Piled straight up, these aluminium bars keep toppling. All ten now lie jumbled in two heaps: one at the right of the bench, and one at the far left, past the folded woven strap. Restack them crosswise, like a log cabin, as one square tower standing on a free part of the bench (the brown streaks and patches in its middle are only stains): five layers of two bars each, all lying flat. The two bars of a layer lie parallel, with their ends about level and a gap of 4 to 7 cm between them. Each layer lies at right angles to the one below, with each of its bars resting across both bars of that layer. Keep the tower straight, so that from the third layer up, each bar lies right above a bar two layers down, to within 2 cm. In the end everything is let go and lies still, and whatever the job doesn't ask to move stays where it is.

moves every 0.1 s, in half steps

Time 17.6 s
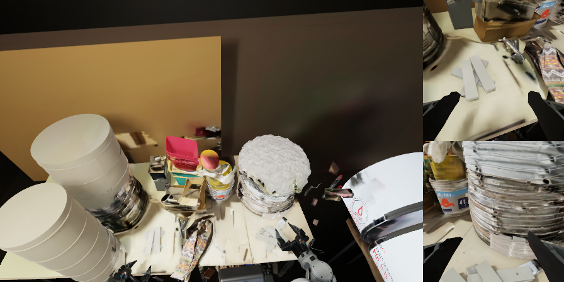C545 R581778369466528590594502534082e579758234 L409779328523559578596500472083e453760229

R498506500494498496465
R494510498491498491465
R488516497480494480477
R484526497470490471495
R482522499463484463500
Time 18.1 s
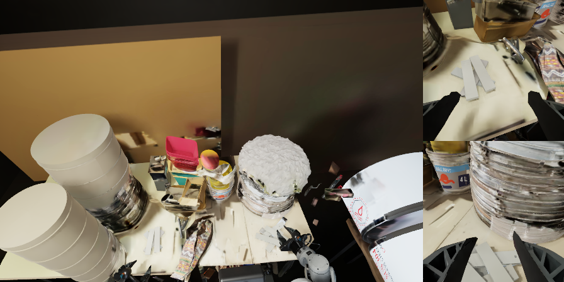C545 R579784368469550581592494539048e588756238 L409779328523559578596500472083e453760229

R480524496455480460500
R478520498455474458500
R478520500457470458500
R482524499459464463500
R490514501476480478500
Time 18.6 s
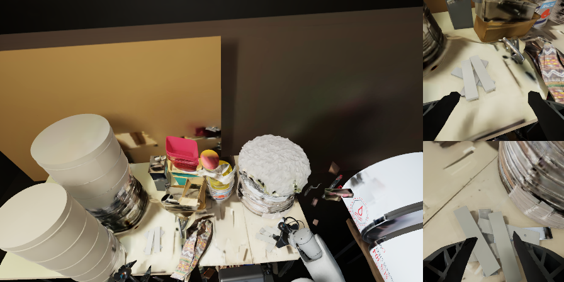C545 R574789367475583550575485564048e618745262 L409779328523559578596500472083e453760229

R498520498470484471500e637270666
R491536487457472460500e592274698
R507550483452456454500e548312703
R545542484458472454500e522326668
R581532487464488453500e511326635
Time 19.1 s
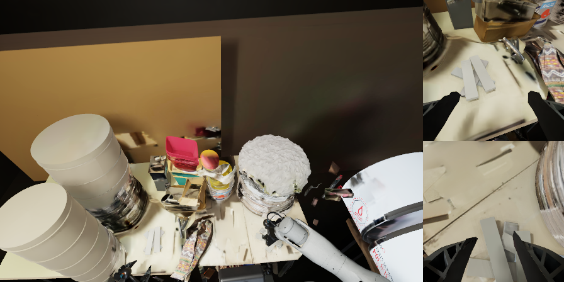C545 R558793367472591531557489582048e631724289 L409779328523559578596500472083e453760229

R597538488460484447500e490318646
R603546488455478438500e467318662
R611550491455474436500e451326661
R617550497457470434500e437330661
R630542507465474435500e437336639
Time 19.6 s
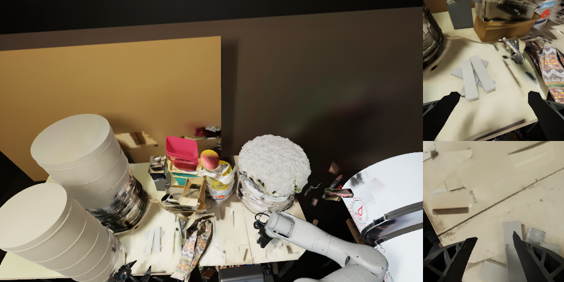C545 R552801362478597510541499591048e627713308 L409779328523559578596500472083e453760229

R635530517475480440500e439350613
R630514527484488451500e454376576
R608498529493496463500e471412540
R554490522501502484500
R508498503
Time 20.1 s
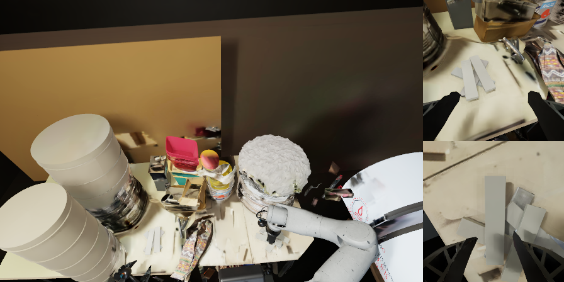C545 R568803365501600501534499594048e620697321 L409779328523559578596500472083e453760229

hold
hold
R502510500
R502520500
R504538498
R502550500
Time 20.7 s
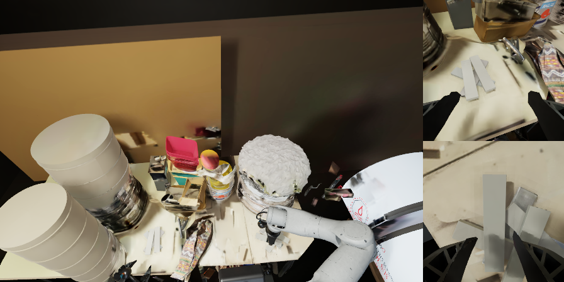C545 R569809365501600501534499594048e619698322 L409779328523559578596500472083e453760229

R502546498e480504522
R502536500e480496522
R506524502
R504516502
R502508498
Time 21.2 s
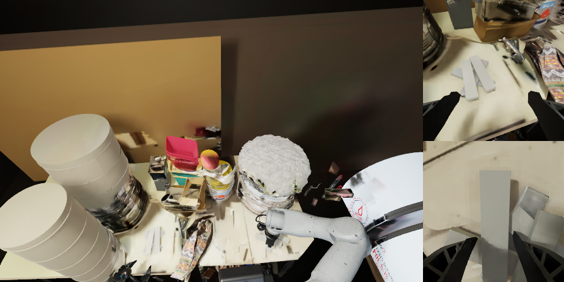C545 R569815365501600501534499594048e616699326 L409779328523559578596500472083e453760229

hold
hold
hold
R500500500500500500460
R500500500500500500460
R500500500500500500466
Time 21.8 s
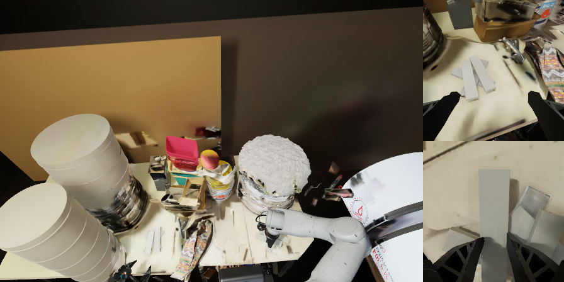C545 R569816365501600501534499594029e616699326 L409779328523559578596500472083e453760229

R500500500500500500473
R500500500500500500473
R500500500500500500472
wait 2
R500486500
R500470500
R467454509500494500490
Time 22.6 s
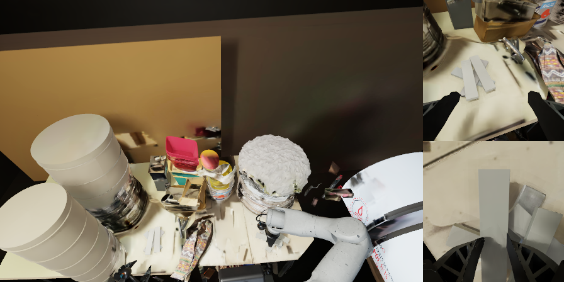C545 R569812365502600500534499594029e615698326 L409779328523559578596500472083e453760229

R434446517500488500490
R387462531502476502490e425470562
R364484539502470502490e395478580
R364502541502464500490
R367510537500464502490
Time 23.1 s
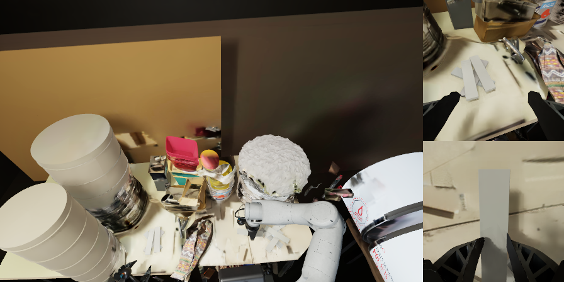C545 R543807371501600501514499599029e598693339 L409779328523559578596500472083e453760229

R381518532500470502490
R395522532500476500490
R422534524500482500490
R440542517500486502490
R473544508500494500490
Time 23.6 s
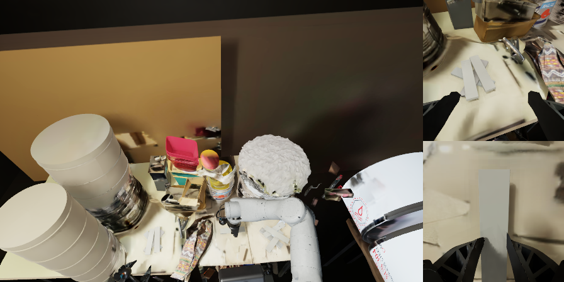C545 R519815378499600500492500600029e574699347 L409779328523559578596500472083e453760229

R492542503
R500528502
R500518500e486504501
R500508500e490496501
hold
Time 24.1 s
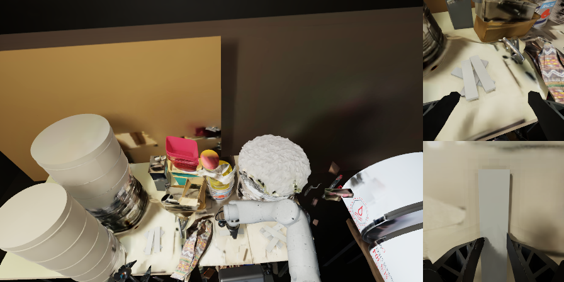C545 R518820378500600500492500600029e571702348 L409779328523559578596500472083e453760229

hold
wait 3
R498498502500498500521
R498498502500498500521
R500500500500500500518
hold
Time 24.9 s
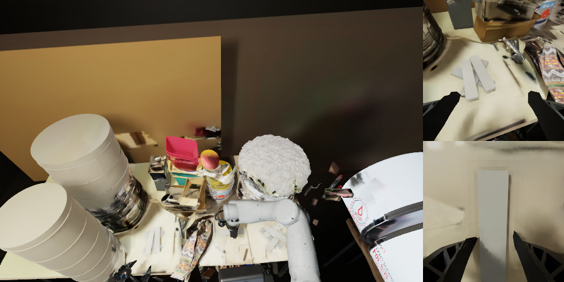C545 R518820378500600501491499600048e570702348 L409779328523559578596500472083e453760229

hold
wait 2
R502488498
R500476500
R520452500500504500500
R543438495500510500500
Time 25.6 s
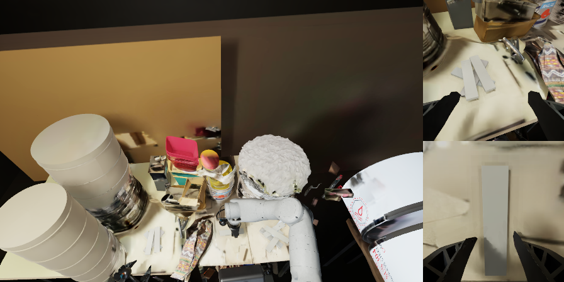C545 R521814378500600500494500600049e575698347 L409779328523559578596500472083e453760229

R585446495500526500500
R613462489502536502500
R632478487502544502500
R630486482500548500500
R630490482500550500500
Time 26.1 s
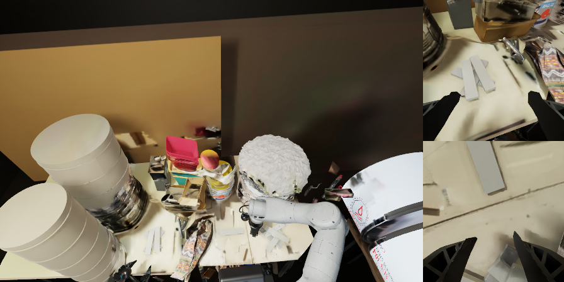C545 R551807375500600501530499595049e601693337 L409779328523559578596500472083e453760229

R628490484502548500500
R616492485502540500500e571484438
R601492486502530502500e553480446
R583492493502520500500
R569494494500514500500
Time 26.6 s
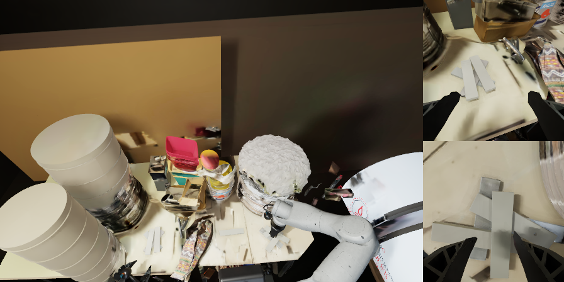C545 R577805372500600503556498583049e618691323 L409779328523559578596500472083e453760229

R541496495
R528498498
R512498501e494480502
R506498500e492482505
R506496504
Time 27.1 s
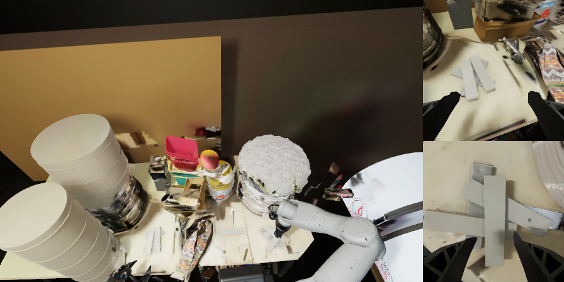C545 R582805371500600502558498582049e619689321 L409779328523559578596500472083e453760229

hold
hold
hold
R500516502
R500532502
R500546498496500500500
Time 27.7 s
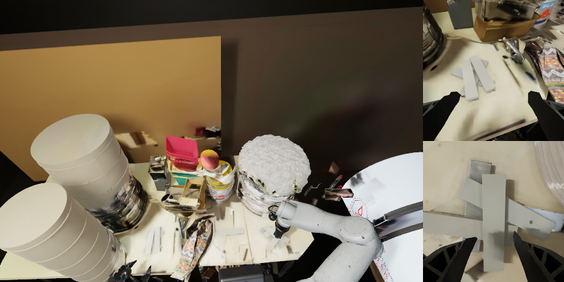C545 R582809372500600502557498582049e618690322 L409779328523559578596500472083e453760229

R500552500e475516532
R500540502
R504526498
R502512500
R500504500
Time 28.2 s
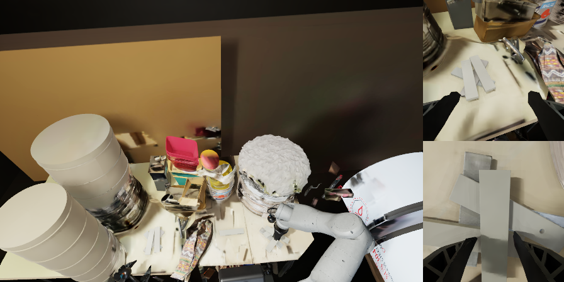C545 R582816372500600501557499582049e614692327 L409779328523559578596500472083e453760229

hold
hold
R498500500500500500460
R498500500500500500460
R498500500500500500465
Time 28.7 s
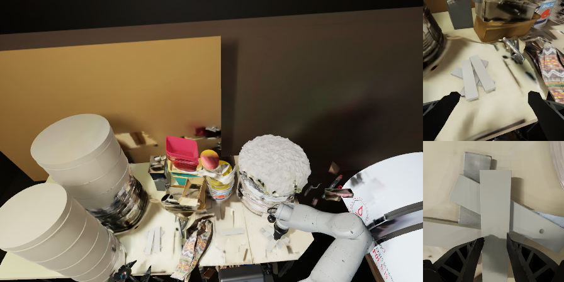C545 R582816372500600501557499582029e614692327 L409779328523559578596500472083e453760229

R498500500500500500472
R498500500500500500472
R498500500500500500472
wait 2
R500486500
R500472500
R472454494500494502490
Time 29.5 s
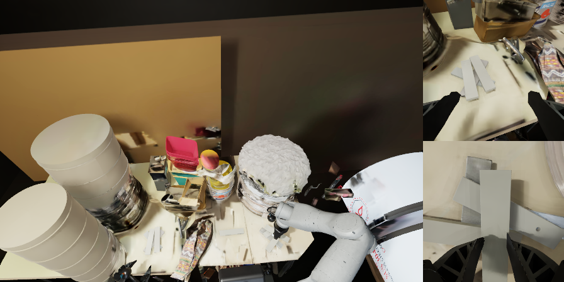C545 R581812372501600501557499582029e614691327 L409779328523559578596500472083e453760229

R443446485500488500490
R397462478500474500490
R370482473502462502490
R359500462500454502490e421486560
R361510461498450500490e404488564
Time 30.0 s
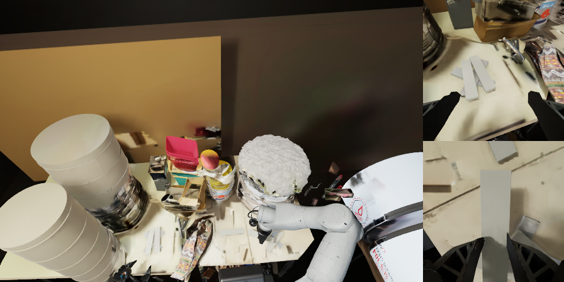C545 R557806366500600501536499593029e606686333 L409779328523559578596500472083e453760229

R366512465498450498490
R370512465498452500490
R386518471500462500490
R402522476500470500490
R429534484500478500490e420518524
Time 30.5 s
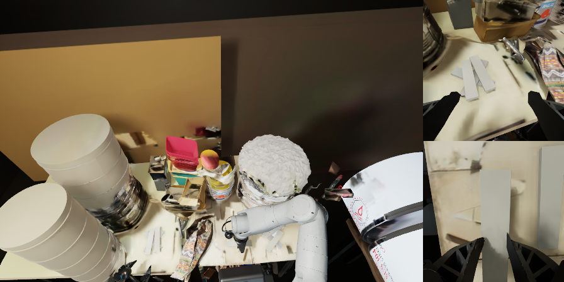C545 R525811358500600501497499600029e581689345 L409779328523559578596500472083e453760229

R447542490500484500490e430520516
R482544497500492498490
R496540500
R506528504
R502518502
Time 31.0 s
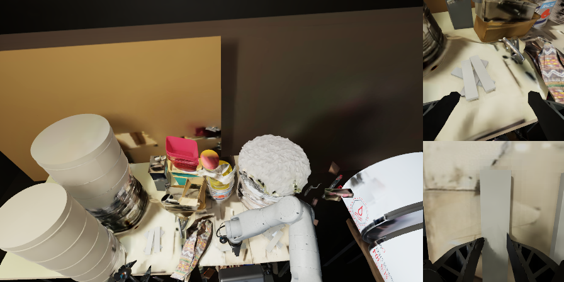C545 R520819356500600500491500600029e572694347 L409779328523559578596500472083e453760229

R504508502e488496501
R504504502e488492501
R505500506
R502498504
R502498504
R502500504
R502500504
R502500504
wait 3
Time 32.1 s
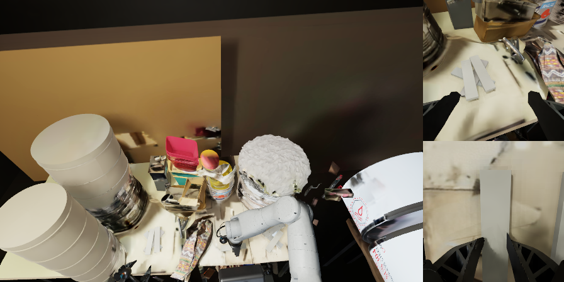C545 R520820357501600500491500600029e570693347 L409779328523559578596500472083e453760229

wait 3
R500500500500498500518
R500500500500498500518
R500500500500500500516
hold
hold
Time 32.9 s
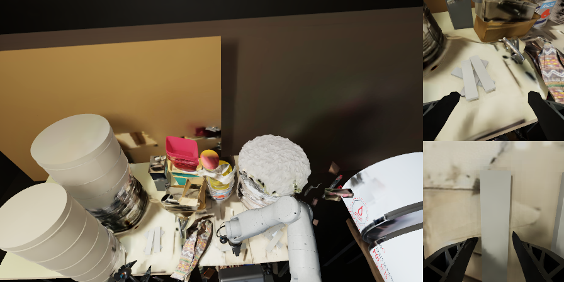C545 R520820357500600501491499600046e570692347 L409779328523559578596500472083e453760229

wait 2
R502484500
R502470500
R530450502500492500500
R558438503498482500500
R605454513500466500500
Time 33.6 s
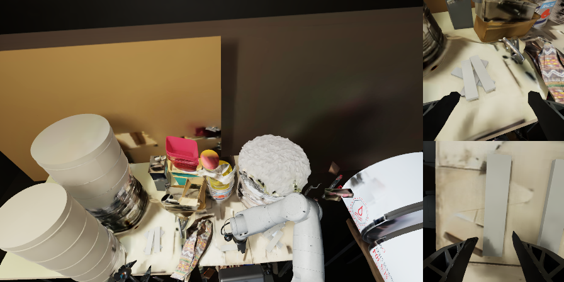C545 R528810358500600501480499598046e576683344 L409779328523559578596500472083e453760229

R633472515500452500500
R653486512498446498500
R651490514498442500500e577468460
R642496511498452498500e575482462
R624496508498462500500
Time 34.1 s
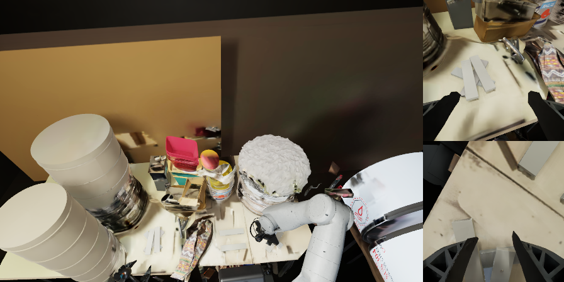C545 R563807362499600499436500577046e593673336 L409779328523559578596500472083e453760229

R600496510500474500500
R583496511500486500500
R552498506
R534498507
R514498503
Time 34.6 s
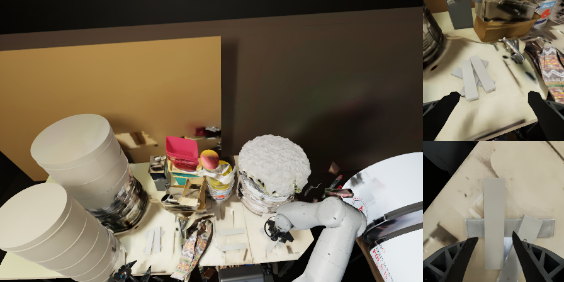C545 R578807363499600499429500570046e599671332 L409779328523559578596500472083e453760229

R506500502
hold
hold
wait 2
R500516498
R500532498
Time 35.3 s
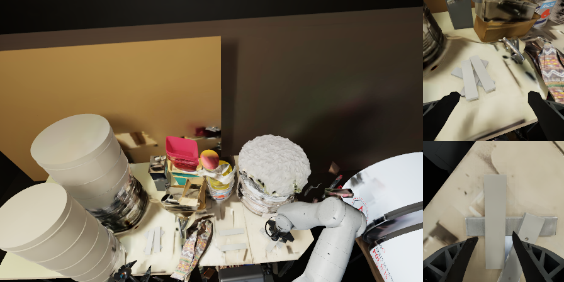C545 R578809364499600499429500570046e599673332 L409779328523559578596500472083e453760229

R498544500
R496550502
R498538500
R498524498
R498510502
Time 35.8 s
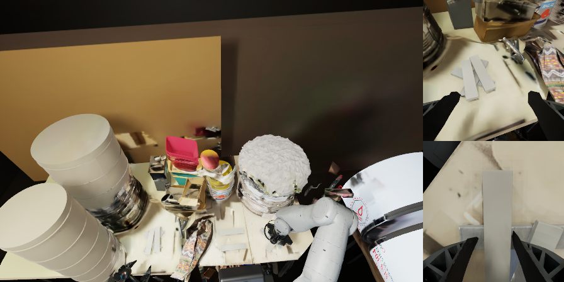C545 R578817363499600499429500570046e598679336 L409779328523559578596500472083e453760229

R496504502
R496500504
R496498504
hold
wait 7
R498500500502500498460
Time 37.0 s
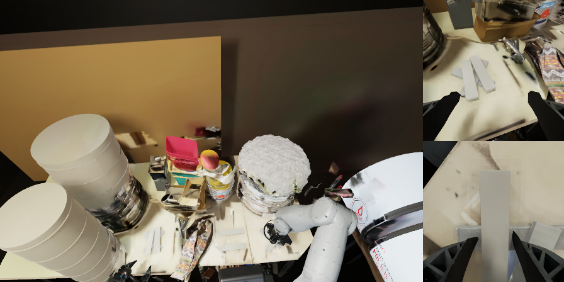C545 R578818364499600499429500570040e597679336 L409779328523559578596500472083e453760229

R498500502502500498460
R496500500500500500468
R498502500500500502473
R498490500500500500472
R500476502500500500472
